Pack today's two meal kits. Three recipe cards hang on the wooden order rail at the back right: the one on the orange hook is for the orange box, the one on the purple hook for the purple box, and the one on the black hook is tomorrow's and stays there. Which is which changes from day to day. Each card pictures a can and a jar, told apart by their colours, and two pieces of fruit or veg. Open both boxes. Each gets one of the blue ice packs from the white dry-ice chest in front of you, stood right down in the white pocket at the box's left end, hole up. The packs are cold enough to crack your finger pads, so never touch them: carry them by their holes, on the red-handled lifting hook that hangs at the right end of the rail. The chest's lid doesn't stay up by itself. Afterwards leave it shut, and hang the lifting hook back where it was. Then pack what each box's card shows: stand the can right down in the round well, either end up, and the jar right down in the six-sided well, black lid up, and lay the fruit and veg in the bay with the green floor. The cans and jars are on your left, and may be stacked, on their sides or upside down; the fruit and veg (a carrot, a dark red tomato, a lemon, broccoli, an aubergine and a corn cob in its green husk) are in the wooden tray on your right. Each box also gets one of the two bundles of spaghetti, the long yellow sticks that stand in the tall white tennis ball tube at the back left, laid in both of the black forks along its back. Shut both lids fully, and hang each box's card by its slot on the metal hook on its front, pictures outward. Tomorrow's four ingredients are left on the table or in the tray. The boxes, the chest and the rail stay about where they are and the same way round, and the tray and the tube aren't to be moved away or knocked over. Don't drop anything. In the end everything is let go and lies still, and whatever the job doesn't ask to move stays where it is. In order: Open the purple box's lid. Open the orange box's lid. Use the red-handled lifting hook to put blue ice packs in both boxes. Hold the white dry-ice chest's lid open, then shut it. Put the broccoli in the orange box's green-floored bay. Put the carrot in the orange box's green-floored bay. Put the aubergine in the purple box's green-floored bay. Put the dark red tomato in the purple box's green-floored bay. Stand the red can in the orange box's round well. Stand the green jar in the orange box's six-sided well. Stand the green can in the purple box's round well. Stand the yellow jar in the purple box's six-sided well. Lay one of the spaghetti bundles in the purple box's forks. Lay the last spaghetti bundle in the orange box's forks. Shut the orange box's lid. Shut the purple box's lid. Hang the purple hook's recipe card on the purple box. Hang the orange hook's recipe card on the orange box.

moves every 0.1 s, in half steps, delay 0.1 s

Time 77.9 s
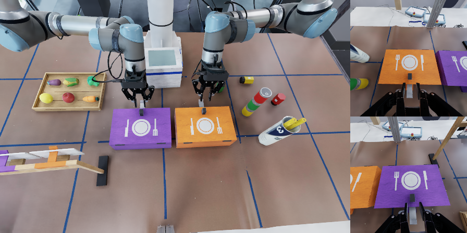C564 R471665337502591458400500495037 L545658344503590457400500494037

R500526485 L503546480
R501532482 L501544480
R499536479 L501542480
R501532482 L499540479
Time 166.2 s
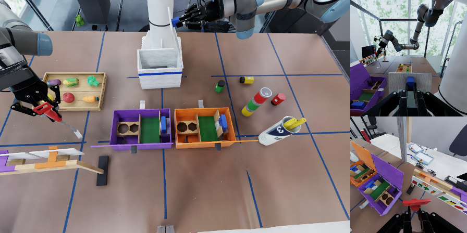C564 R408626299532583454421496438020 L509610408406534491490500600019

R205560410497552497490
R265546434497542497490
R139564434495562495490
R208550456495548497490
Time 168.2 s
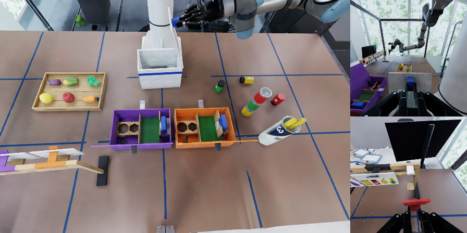C564 R309643287504579439400499493020 L509610408406534491490500600019

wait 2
R503508480
R507524436502500499490
R512538391
R517540382504500499490
R515532405
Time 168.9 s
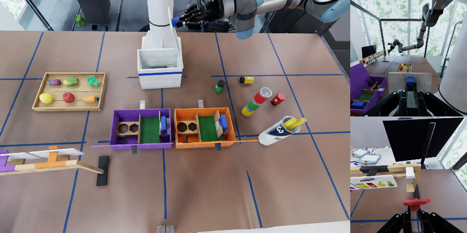C564 R309646281504579439400499493020 L509610408406534491490500600019

R512520437
R509510465
R507504481
R506502491
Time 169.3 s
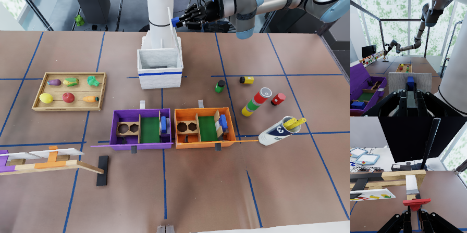C564 R310649272504580440400499493020 L509610408406534491490500600019

R505500495
R505500497
hold
hold
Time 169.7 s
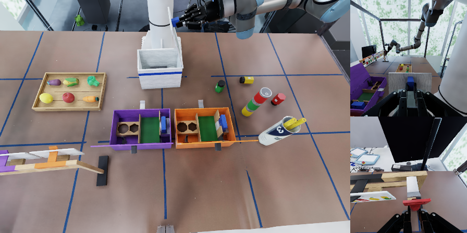C564 R311649271504580441400499493020 L509610408406534491490500600019

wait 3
R502500501
R502498501
R502500501502500499490
R502500499
R501502496
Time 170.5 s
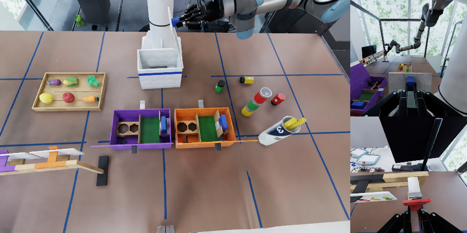C564 R311649271504580441400500493020 L509610408406534491490500600019

R500500492
R498500491
R498500491
R498500491
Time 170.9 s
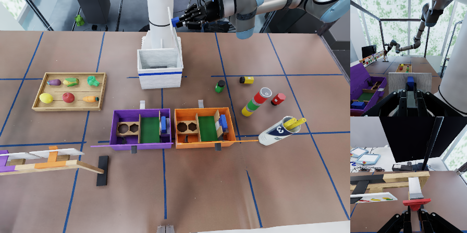C564 R312649270505581441400500493020 L509610408406534491490500600019

R500500494
R497498495
R495498495
R493498496
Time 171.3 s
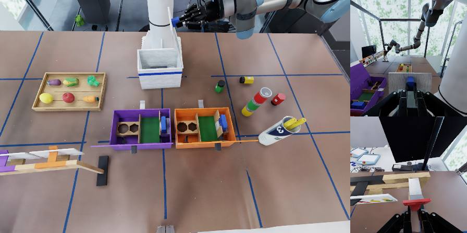C564 R312649269505581441400500493020 L509610408406534491490500600019

R493498496
R493498496
R497500495
R499500496
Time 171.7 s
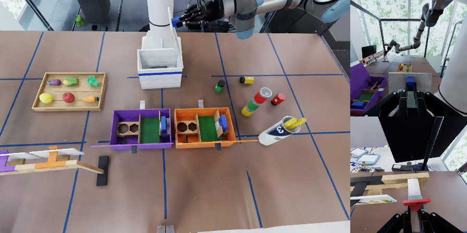C564 R311649269505581441400500493020 L509610408406534491490500600019

R500502494
R500504494
R500504494
R500506494
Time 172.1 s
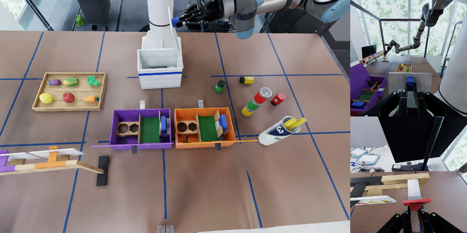C564 R311649269505581441400500493020 L509610408406534491490500600019

R500506494
R500506494
R500506494
R500506494
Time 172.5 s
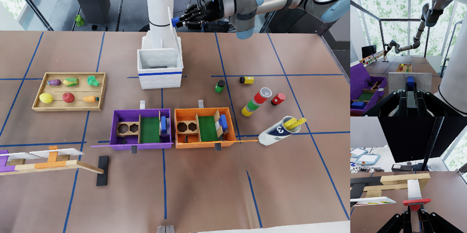C564 R311650268505581441400500493020 L509610408406534491490500600019

R500506494
R500506494
R500506492
R500506494
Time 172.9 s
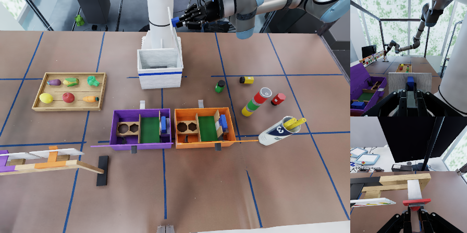C564 R311651267505581441400500493020 L509610408406534491490500600019

R500506494
R500506494
R500506494
R500506494
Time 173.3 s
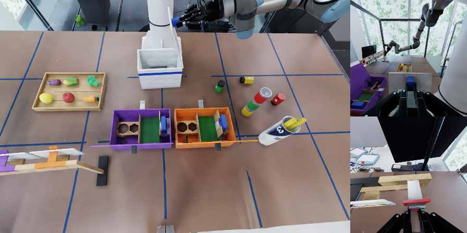C564 R312652267505581441400500493020 L509610408406534491490500600019

R500508492
R500506494
R500506494
R499504496
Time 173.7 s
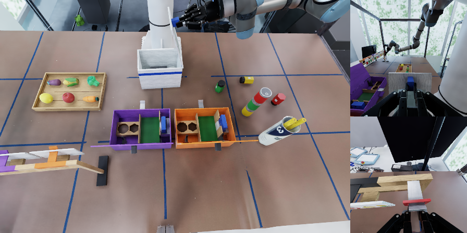C564 R312652266505581441400500493020 L509610408406534491490500600019

hold
hold
hold
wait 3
R500498500500500500522 L488506497499500496490
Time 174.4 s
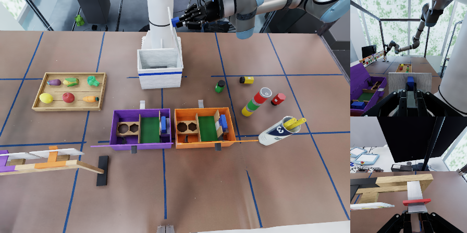C564 R311653266504581441400500493020 L509610408406534491490500600019

R502498501500500500522 L476508496500500494490
R502498501500500500522 L464510495501500490490
R502498501500500500522 L460510496501500488490
R500498500500500500521 L455514496502500486490
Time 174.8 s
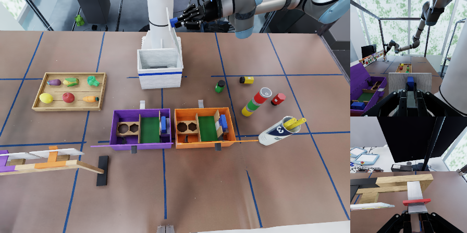C564 R312653266504581441400500493028 L507610407407536491490500600019

R499498502500500500506 L453516496502500486490
L453516498502500486490
L455516496502500486490
L455518496500500485490
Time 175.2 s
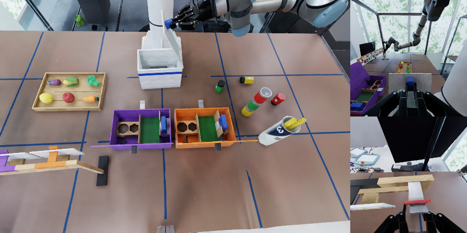C564 R312652266505581441400500493042 L501612407409541491490500600019

L455520496500500485490
R498500499 L453522496500500485490
L455522496502500486490
R498490506 L459522498501500488490
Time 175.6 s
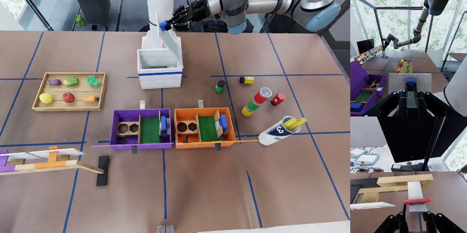C564 R312652266504581441400500493042 L496614406411546491490500600019

R498480514 L461522498501500488490
R499470520 L463522499501500488490
R500464525 L466522497501500488490
R499462527 L466522497501500488490
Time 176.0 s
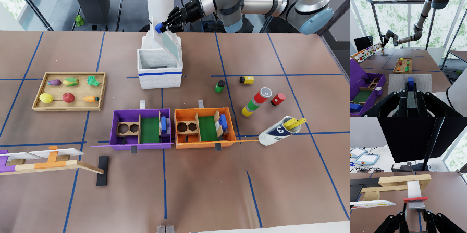C564 R311650267504581441400500493042 L492616406414550491490500600019

R500464523 L464526497501500488490
R499466518 L461528498501500488490
R500468516 L459530498502500486490
R499472512 L461530498502500486490
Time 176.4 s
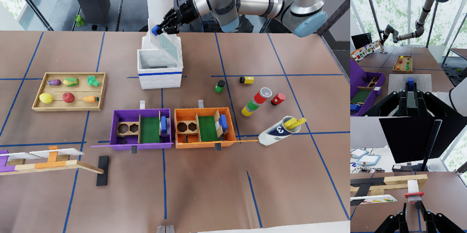C564 R311646270504581441400500493042 L488619405416554492490500600019

R502468515 L463532499502500486490
R504464516 L464532497502500486490
R508460519 L464534497502500486490
R508460519 L464534497500500485490
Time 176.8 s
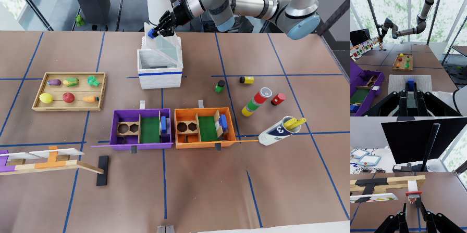C564 R311642272504581441400500493042 L483622405419559492490500600019

R511460521500500500538 L466534497499500487490
R513460522500500500538 L468534498499500487490
R514460524500500500538 L469534498501500488490
R516460525500500500538 L469534498501500488490
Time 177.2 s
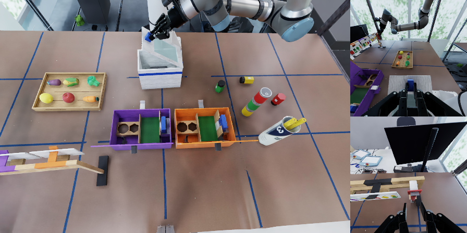C564 R312637274504581441400500493046 L480626404423563492490500600019

R515468523500500500531 L473530499501500490490
R515468523500500500516 L475530500501500490490
R517466523 L475530500501500490490
R517464523 L475532500501500488490
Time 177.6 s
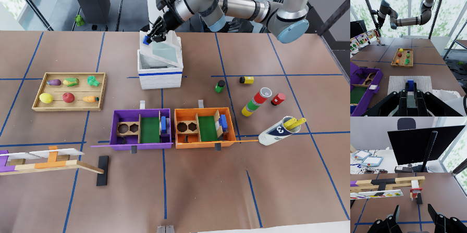C564 R314633277504581441400500493080 L477630404426566492490500599019

R519462524 L475534500501500488490
R515468521 L477530500501500490490
R510478515 L477532500501500490490
R508486510 L477536500501500490490
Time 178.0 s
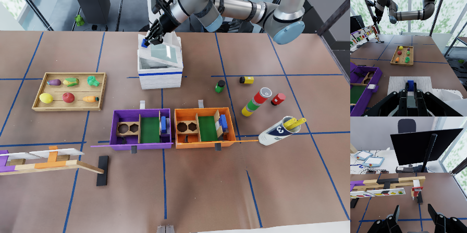C564 R316629280504581441400500493080 L474634404429570493490500599019

R505492505 L477540500501500488490
R503496503 L477540500501500488490
L477542500502500486490
L479542501502500486490
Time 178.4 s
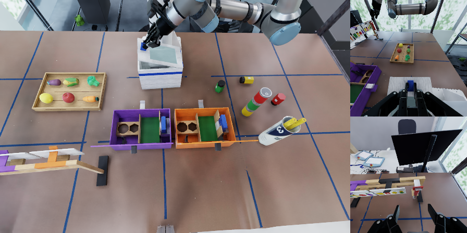C564 R316628281504581441400500493080 L472638403432573493490500599019

L479544501502500486490
L481542501501502488490
L481544501501502488490
L483544502501502488490
